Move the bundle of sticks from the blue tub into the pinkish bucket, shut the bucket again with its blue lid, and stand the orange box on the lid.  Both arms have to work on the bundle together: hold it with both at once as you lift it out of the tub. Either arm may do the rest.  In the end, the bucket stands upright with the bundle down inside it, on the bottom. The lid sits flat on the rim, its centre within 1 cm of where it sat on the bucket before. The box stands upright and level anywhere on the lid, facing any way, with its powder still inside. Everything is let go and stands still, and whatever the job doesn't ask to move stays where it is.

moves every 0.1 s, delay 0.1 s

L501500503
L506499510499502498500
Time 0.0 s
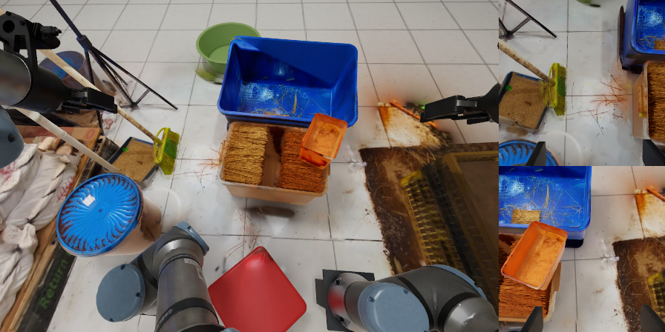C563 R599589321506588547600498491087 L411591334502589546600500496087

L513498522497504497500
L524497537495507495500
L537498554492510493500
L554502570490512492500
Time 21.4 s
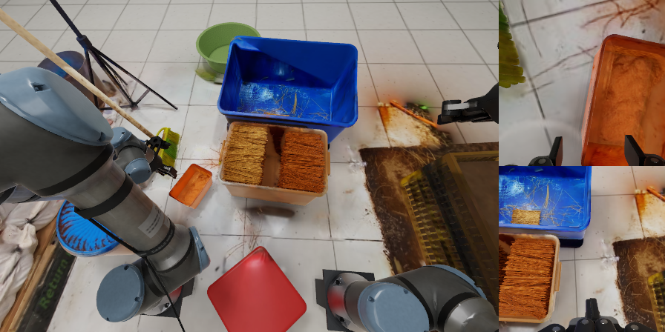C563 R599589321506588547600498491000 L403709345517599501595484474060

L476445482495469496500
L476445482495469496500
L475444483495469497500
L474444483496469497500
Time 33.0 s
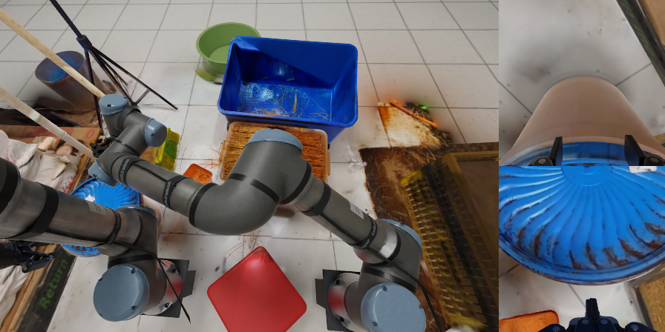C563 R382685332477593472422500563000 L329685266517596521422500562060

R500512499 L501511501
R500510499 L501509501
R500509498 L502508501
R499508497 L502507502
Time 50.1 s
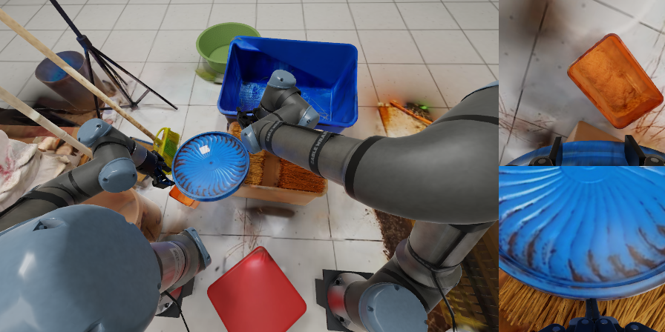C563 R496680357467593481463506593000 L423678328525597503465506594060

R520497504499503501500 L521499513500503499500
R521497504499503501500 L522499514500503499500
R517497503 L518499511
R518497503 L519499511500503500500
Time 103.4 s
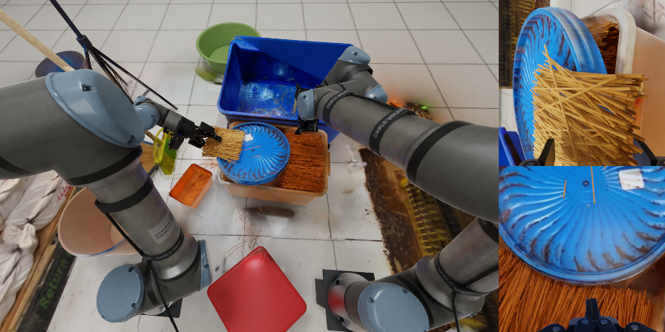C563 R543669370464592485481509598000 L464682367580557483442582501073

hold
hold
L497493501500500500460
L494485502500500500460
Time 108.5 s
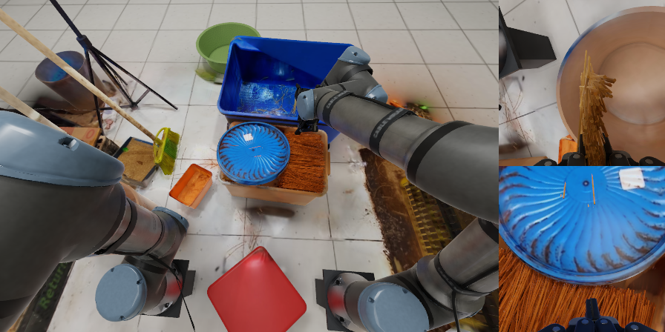C563 R543669370464592485481509598000 L363654295531594486415534539016

hold
hold
hold
hold
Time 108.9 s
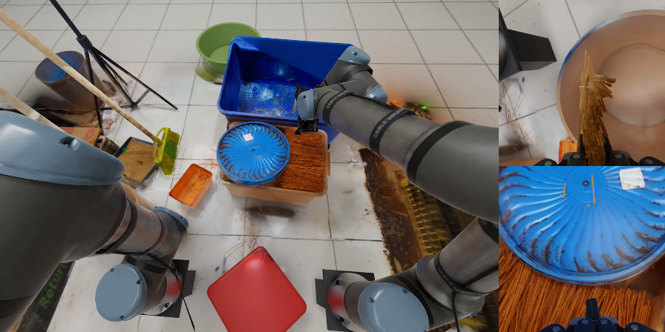C563 R543669370464592485481509598000 L363655294531594486415534539016

hold
L500506501
L501512501
L501518500
L501521500
L501523500
L501524500
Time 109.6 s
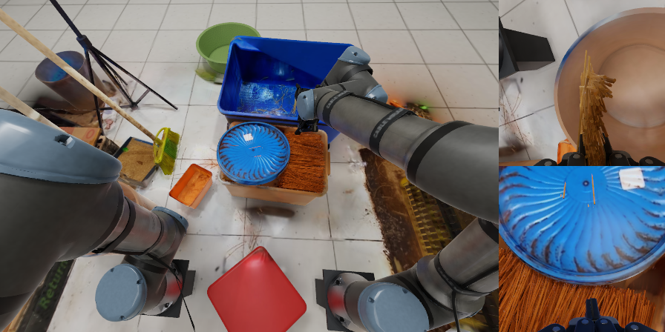C563 R543669370464592485481509598000 L363659294531594486415534539016

L501525500
L501524500
L501524500
L502524500
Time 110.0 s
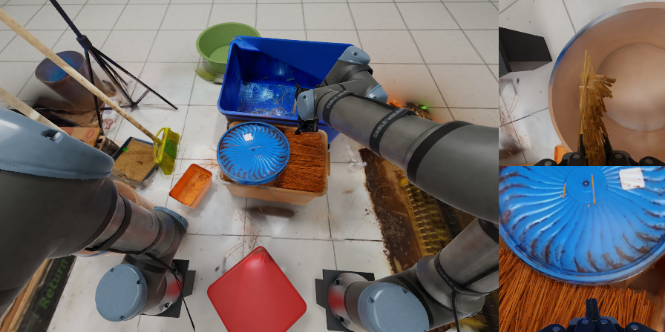C563 R543669370464592485481509598000 L363664294531594486415534539016

L502525500
L502524500
L502524500
L502524500
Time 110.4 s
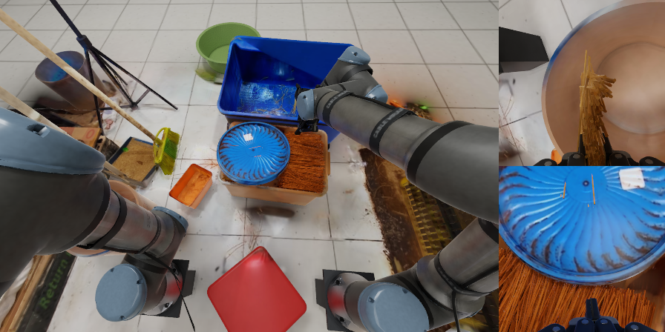C563 R543669370464592485481509598000 L363670294531594486415534539016

L502525500
L502524500
L502524499
L502524499
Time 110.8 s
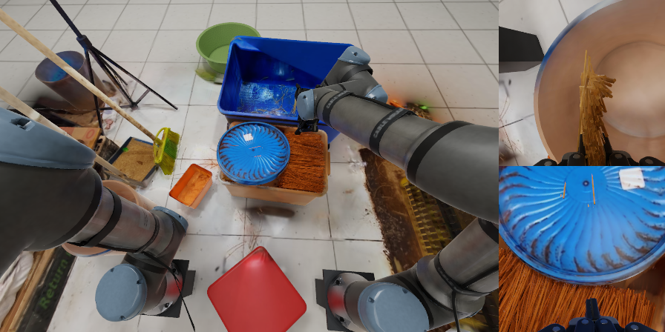C563 R543669370464592485481509598000 L364676294531594486415534539016

L502525499
L502524499
L502524499
L502524499
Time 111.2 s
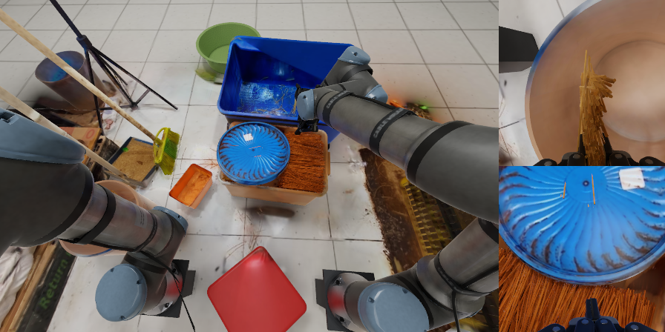C563 R543669370464592485481509598000 L364681294531594486415534539016

L502525499
L502524499
L502524499
L502524499
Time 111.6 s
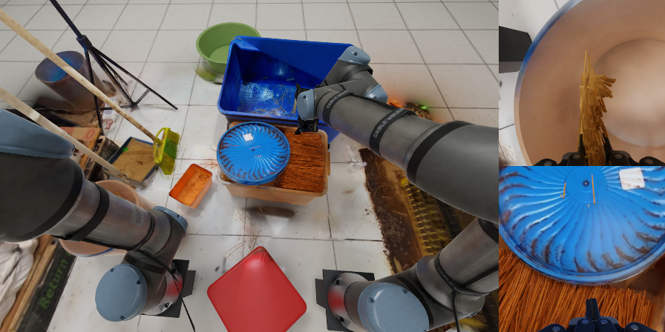C563 R543669370464592485481509598000 L365687293531594486415534539016

L503525499
L503524499
L503524499
L503524499
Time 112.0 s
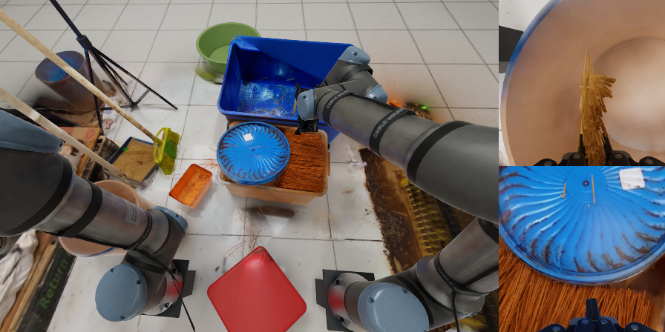C563 R543669370464592485481509598000 L366693293531594486415534539016

L503524499
L503524499
L503524499
L503524499
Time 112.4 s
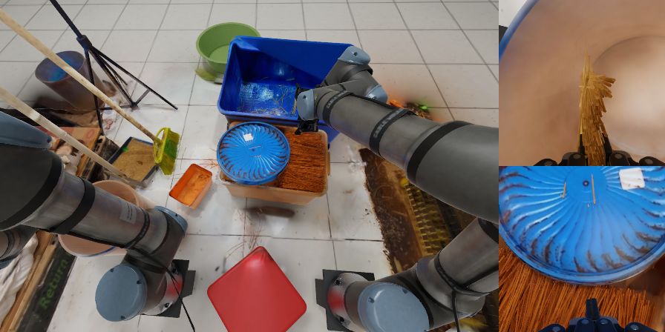C563 R543669370464592485481509598000 L366698293531594486415534539015

L503525499
L503524499
L503524499
L503524499
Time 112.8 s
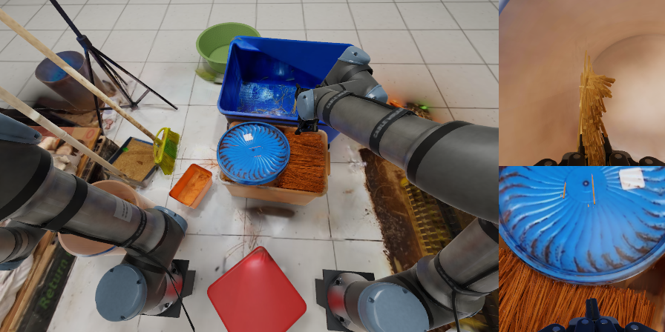C563 R543669370464592485481509598000 L367704293531594486415534539015

L503524498
L503524498
L503523498
L503523499
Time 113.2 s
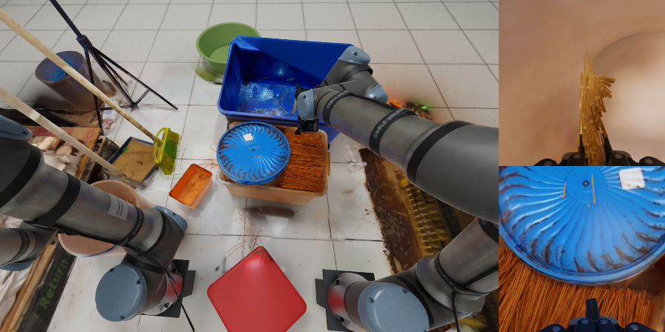C563 R543669370464592485481509598000 L368710292531594486415534539015

L503522499
L502520499
L502518499
L502514499
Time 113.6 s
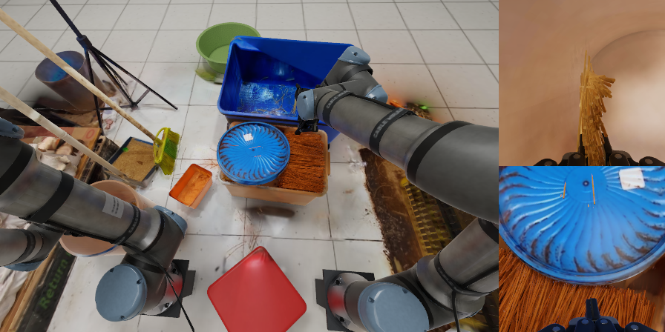C563 R543669370464592485481509598000 L368715292531594486415534539015

L502513499
L501512499
L501512499
L501511500
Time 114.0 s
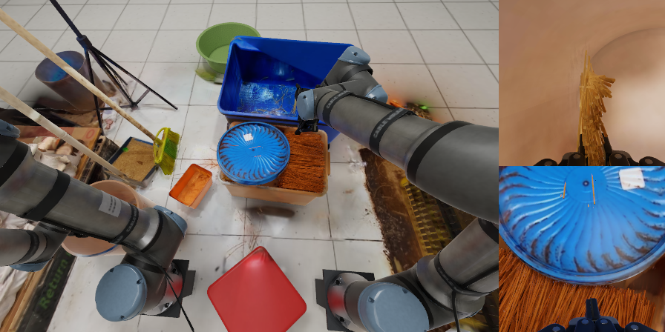C563 R543669370464592485481509598000 L369718292531594486415534539015

L501511500
L501510500
L502509500
L502508500
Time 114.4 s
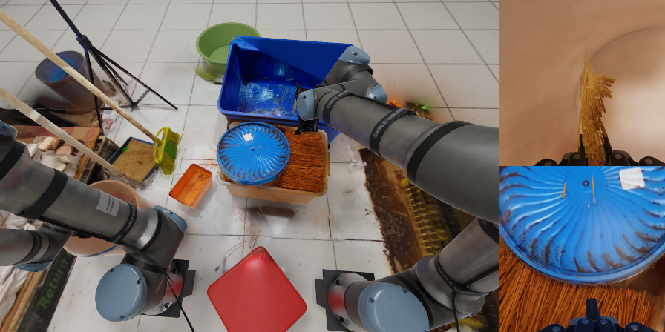C563 R543669370464592485481509598000 L369720292531594486415534539015

L501507500
L501507500
L501506500
L501506500
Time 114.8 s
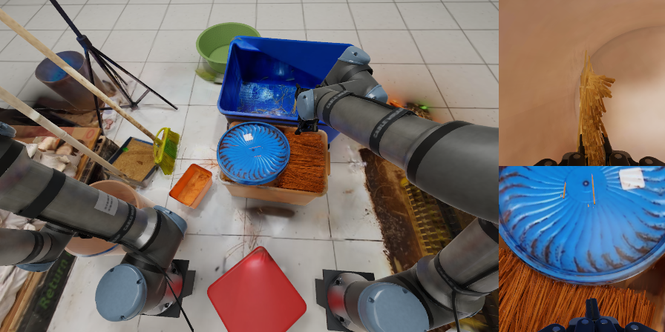C563 R543669370464592485481509598000 L369722291531594486415534539015

L501505500
L501505500
L501505500
L501505500
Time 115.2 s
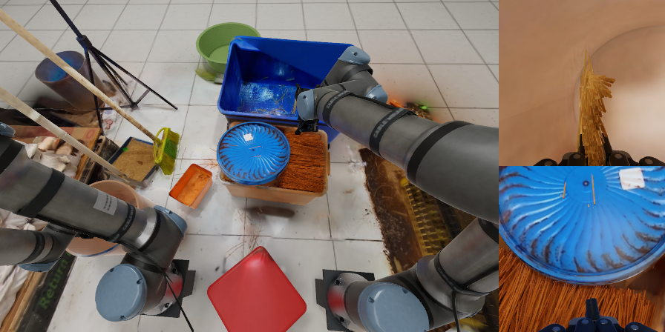C563 R543669370464592485481509598000 L369723291531594486415534539015

L501505500
L501505500
L502505500
L502505500
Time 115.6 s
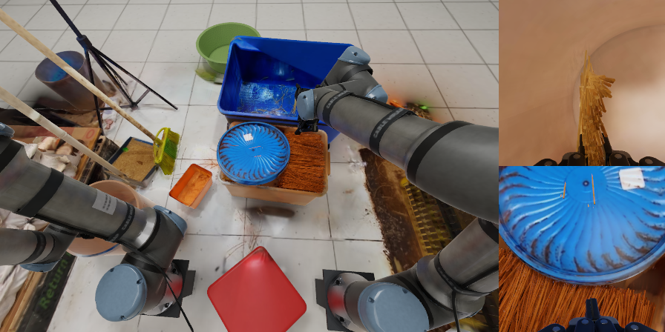C563 R543669370464592485481509598000 L369724291531594486415534539015

L502505500
L501504500
L501503500
L501502500
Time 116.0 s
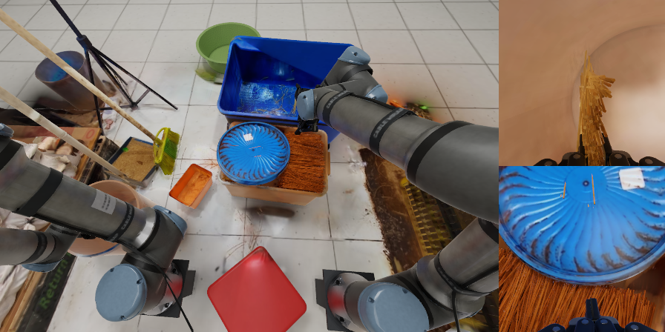C563 R543669370464592485481509598000 L369725291531594486415534539015

hold
hold
hold
L503506499500500501540
L505511498500500501540
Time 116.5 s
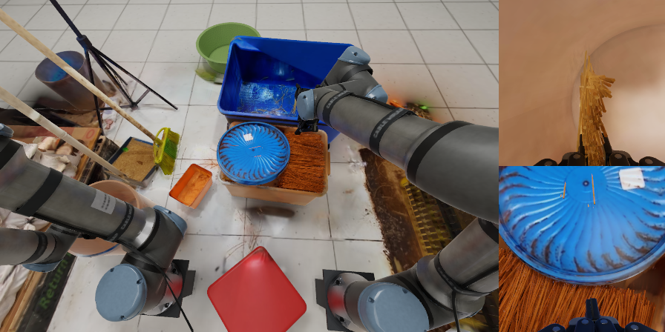C563 R543669370464592485481509598000 L369725291531594486415534539015

L507516498501500502540
L507516498501501502540
L500517500501501502540
L495516503501501502533
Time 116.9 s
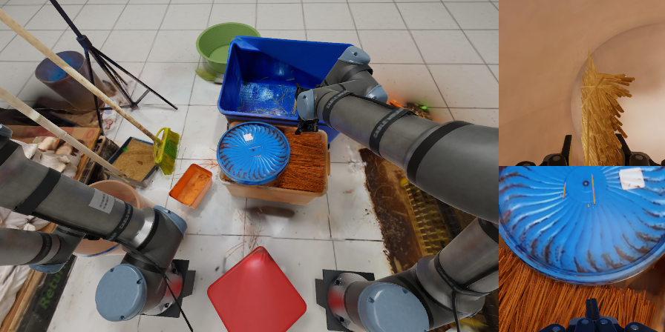C563 R543669370464592485481509598000 L371729291530594486414533539056

L490517505501500502520
L486517506501500503520
L483517507501500503509
L483518507501500503500
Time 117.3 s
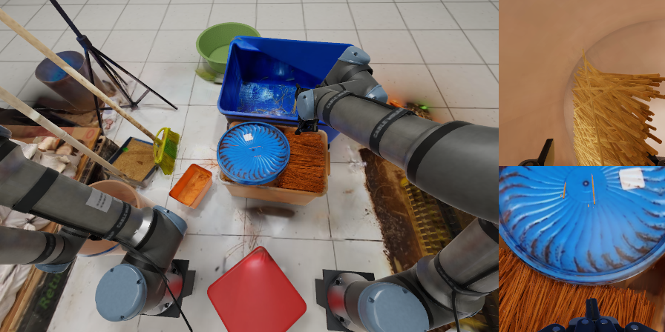C563 R543669370464592485481509598000 L369733292528595487414531540075

L484519507501500503500
L485520507501500503500
L486520507502500503500
L486520507502500503500
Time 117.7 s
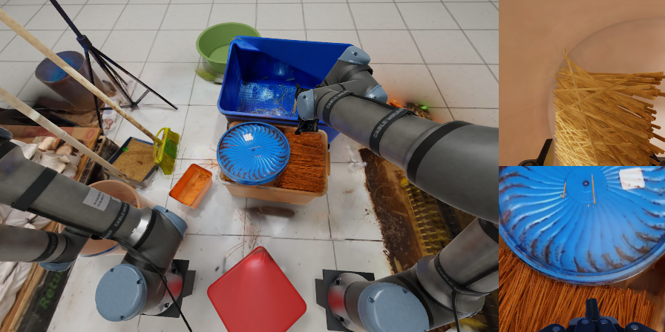C563 R543669370464592485481509598000 L365738293526596487413529540075

L487521506502500503500
L487521506502500503500
L487522506502500504500
L487522505501500504500
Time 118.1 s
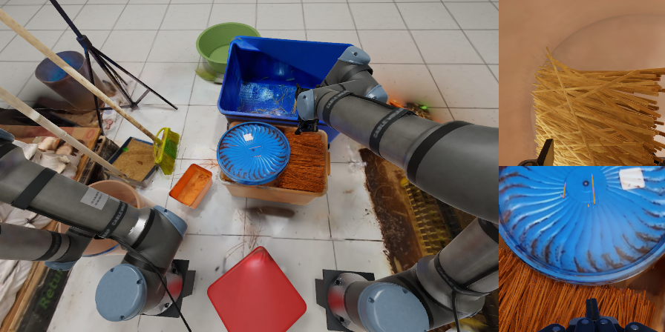C563 R543669370464592485481509598000 L363743295524596489413527541075

L490517504501500503500
L489515505501500504500
L488514505502500505500
L485508507502500504500
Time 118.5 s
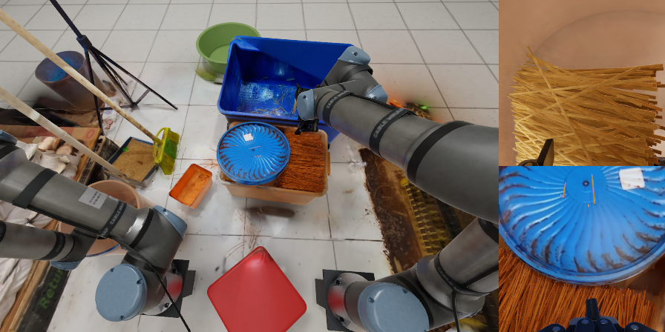C563 R543669370464592485481509598000 L361747296522597490412524541075

L483502508501500503500
L484478507503500506500
L486455506505500510500
L491435504506500512500
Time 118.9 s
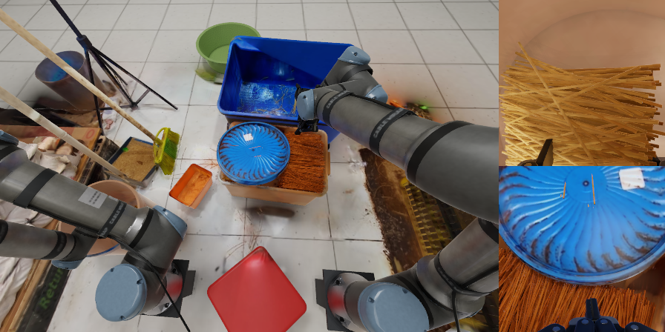C563 R543669370464592485481509598000 L357746297518598492411520541075

L495422502506500514500
L497416501505500512500
L499413500504500509500
L500413500503500506500
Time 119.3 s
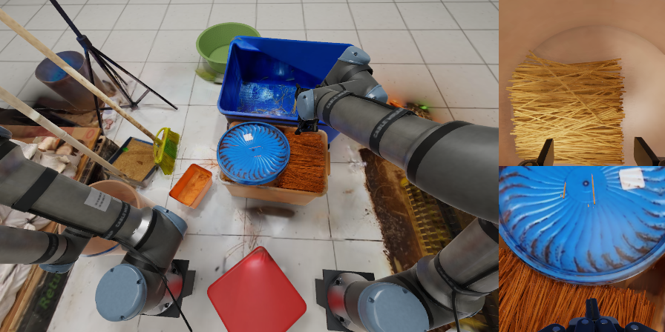C563 R543669370464592485481509598000 L356727298508600496410509542075

L501412499502500503500
L502412499
L502411499
L502411499
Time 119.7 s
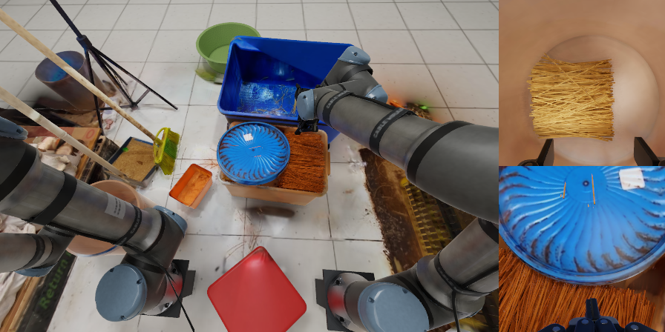C563 R543669370464592485481509598000 L356707298506600498410506542075

L503410499
L509411502
L515412505
L526416510
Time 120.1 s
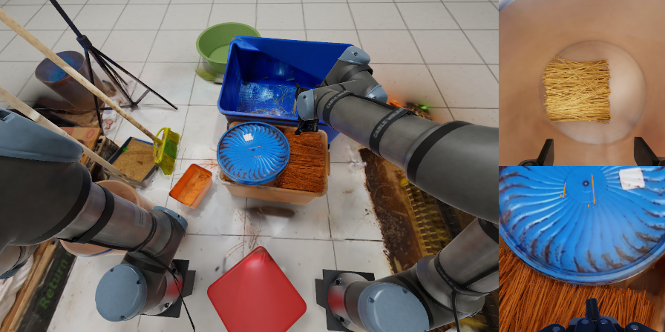C563 R543669370464592485481509598000 L358686298506600498410506542075

L534420514
L529440512
L522459509
L513476505
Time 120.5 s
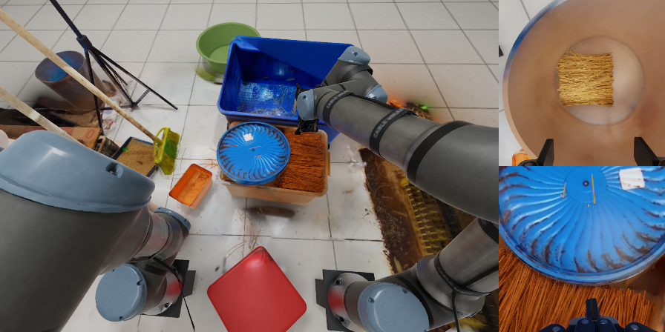C563 R543669370464592485481509598000 L365669300505600498410506542075

L506488503
L502493502
L500496501
L500498501
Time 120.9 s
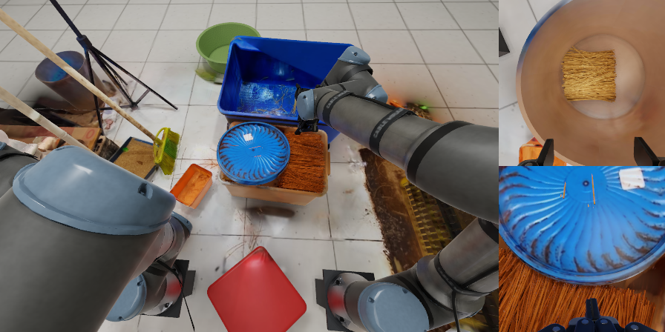C563 R543669370464592485481509598000 L366666301505600498409506542075

hold
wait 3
L502500504500501500500
L508500516501505500500
L520500534502511499500
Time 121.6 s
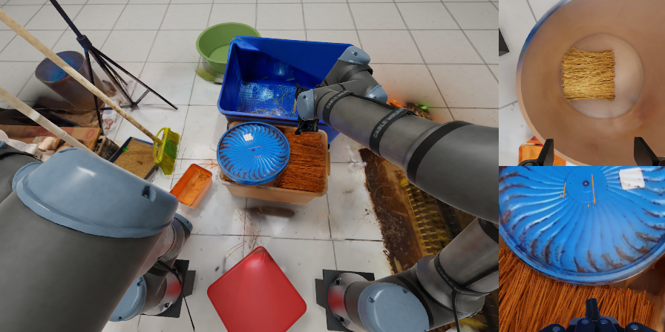C563 R543669370464592485481509598000 L367666302505600498410505543075

L536500556504518498500
L555500575505525496500
L577500590506531494500
L600500598507536493500
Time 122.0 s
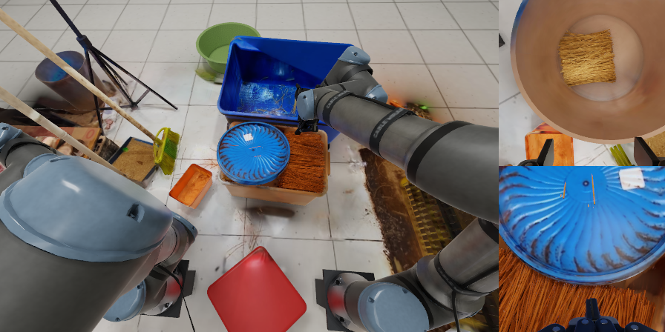C563 R543669370464592485481509598000 L376665316507600500418505557075

L584501577505529494500
L601501575505531493500
L617502570505532492500
L596502554504526494500
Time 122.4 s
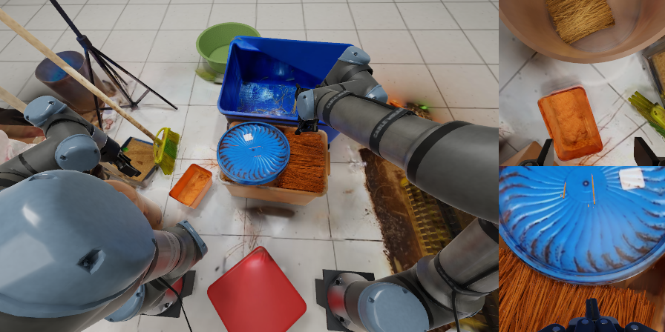C563 R543669370464592485481509598000 L398666336513599503436506577075

L613503550503528493500
L624504542503530492500
L600504531502524494500
L608504525502525493500
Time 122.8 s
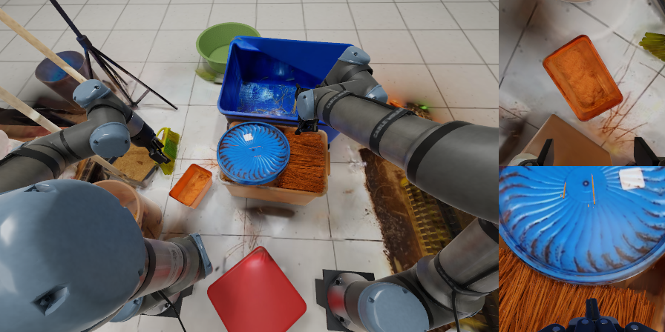C563 R543669370464592485481509598000 L426666348519598502457507590075

L606504517501523494500
L600504511501521494500
L582504506500517495500
L557503502500512497500
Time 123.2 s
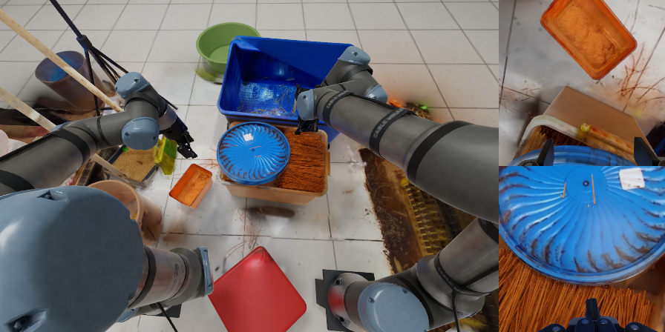C563 R543669370464592485481509598000 L450667352524597499474508596075

L534502500500507498500
L518501500500504499500
L508501500
L504500500
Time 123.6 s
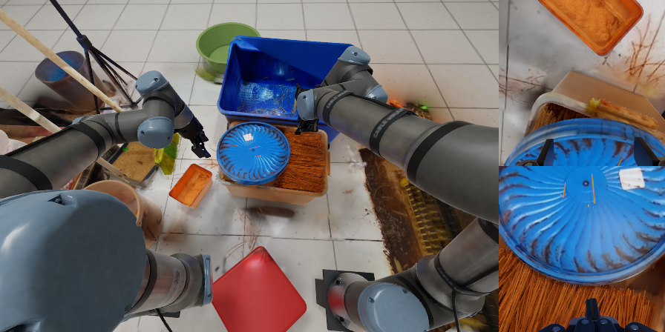C563 R543669370464592485481509598000 L458667352526597497480508598075

hold
hold
hold
hold
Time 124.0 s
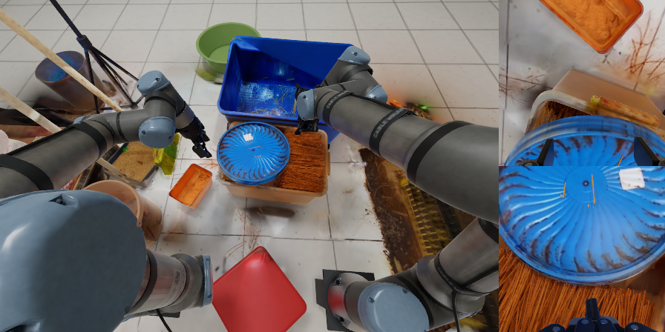C563 R543669370464592485481509598000 L458667352526597497481508598075

hold
R500506500 L500506499500500500485
R499511499 L500512499500500500485
R499517498 L500517499500500500485
R499521498 L501521499
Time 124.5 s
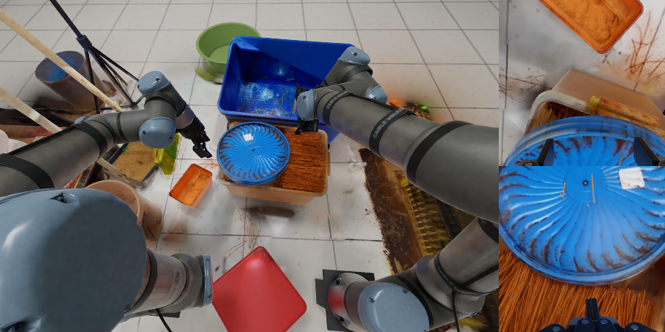C563 R543671370464592485481508598000 L458669352526597497481508598062

R499523497 L501522499
R499523497 L502522499
R499519498 L502518499
R499517498 L502517499
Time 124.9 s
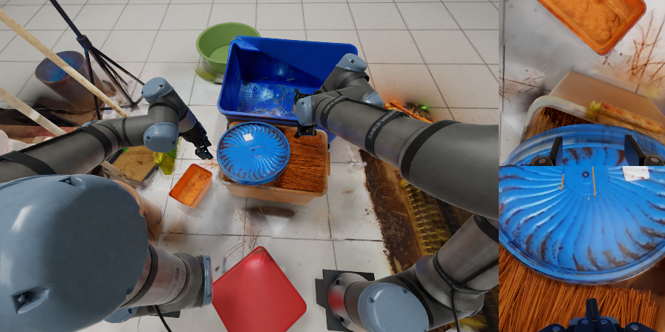C563 R543676369464592485481508598000 L459674352526597497481508598060

R499516498 L501516499
R498515498 L501516499
R498515498 L501515498
R498514498 L501514498
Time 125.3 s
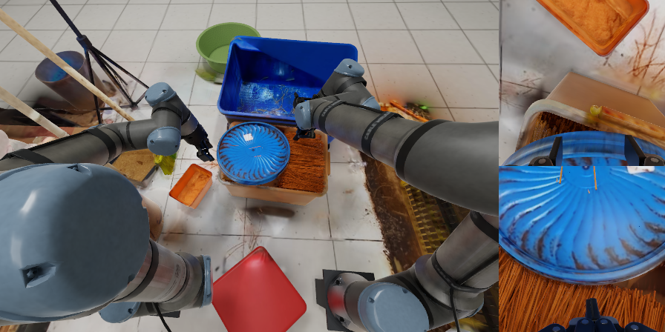C563 R542679369464592485481508598000 L459677352526597497481508598060

R499514498 L501513498
R499513498 L501512499
R499510498 L501510499
R498509498 L501509499
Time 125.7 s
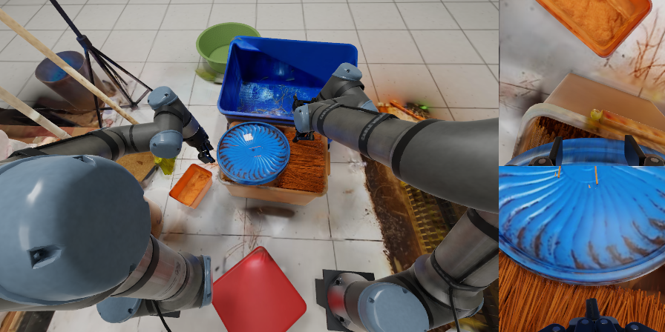C563 R542682369464592485481508598000 L459680352526597497481508598060

R498508498 L502508499
R497508499 L502507499
R497507499 L503507499
R497507499 L503506499
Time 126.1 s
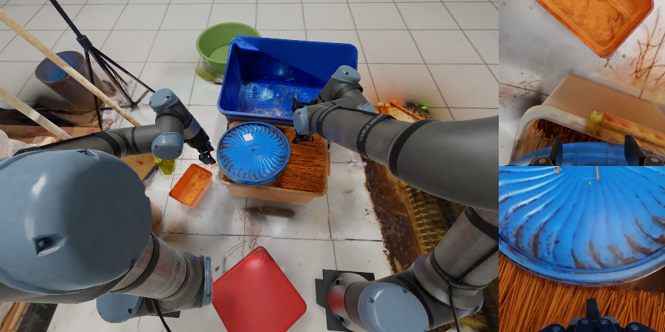C563 R542684368464592485481508598000 L460682352526597497481508598060

R497506498 L503506499
R497506498 L502505499
R498505498 L502505500
R497504499 L502504500
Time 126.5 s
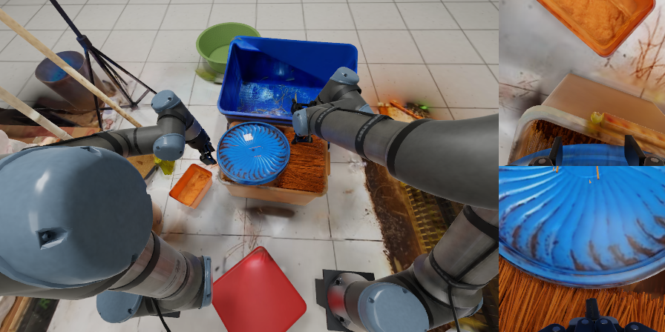C563 R542685368464592485481508598000 L460683352526597497481508598060

R497503499 L503503500
R496502499 L503502500
R496502499 L504501500
R495502498 L504501500
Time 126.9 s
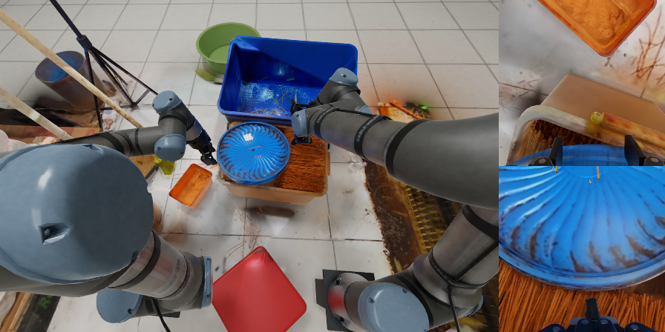C563 R541685368464592485481508598000 L461684352526597497481508598060

R495502498 L504501500
R495501498 L504500501
R495501498 L504500501
R495501499 L504500501
